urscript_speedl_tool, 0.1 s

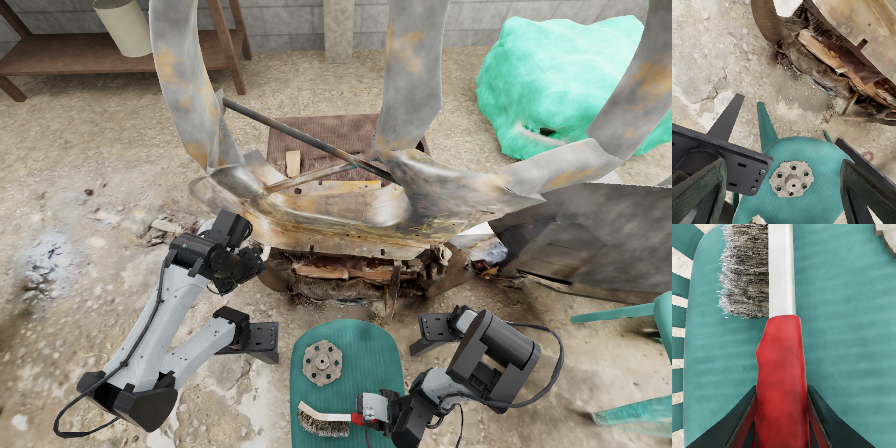R 95 940 -47, -59 79 -19, 2 25 97, 30. L -226 699 271, 7 97 21, 86 -17 49, 74. Camera 1379, 0 86 52, 100 0 0

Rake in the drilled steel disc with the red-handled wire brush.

speedl(in_tool([-0.018, 0.007, 0.024, 0.01, 0.03, -0.04]), a=5) # right
rq_move(255) # right
speedl(in_tool([0.000, 0.000, 0.000, 0.00, 0.00, 0.00]), a=5) # left
rq_move(63) # left
